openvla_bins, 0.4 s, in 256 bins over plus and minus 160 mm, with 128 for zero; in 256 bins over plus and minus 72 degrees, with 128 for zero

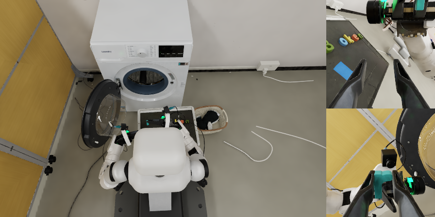R -81 71 1030, -98 -12 -16, -13 -28 95, 16. L -126 134 1072, 90 -40 17, 29 26 -92, 25. Camera 1608, 1 -46 -89

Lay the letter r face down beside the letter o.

122 133 159 127 152 120 66 128 128 128 128 128 128 157
